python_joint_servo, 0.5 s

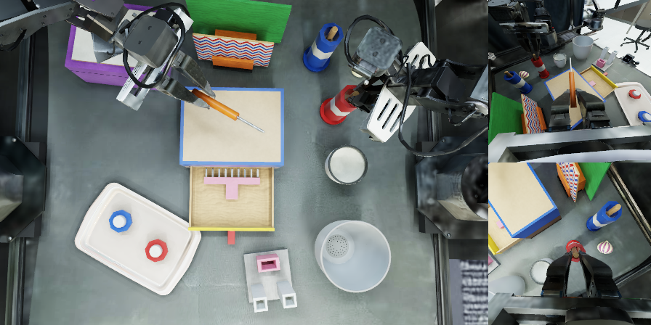R joints -31 -24 48 -2 39 4, 161 -214 134, 24 36 -90, 84 -54 1, 10. L joints 42 7 24 -69 61 110, 139 42 182, -46 -74 -50, -85 53 0, 12. Camera -5 -1 700, 8 -3 -100, 0 -100 3
right.servo_j([-0.537, -0.411, 0.840, -0.033, 0.682, 0.068])
right.gripper.move(0.010)
left.servo_j([0.739, 0.119, 0.417, -1.212, 1.067, 1.919])
left.gripper.move(0.012)

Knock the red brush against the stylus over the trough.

right.servo_j([-0.537, -0.509, 0.643, -0.024, 0.942, 0.055])
right.gripper.move(0.000)
left.gripper.move(0.000)
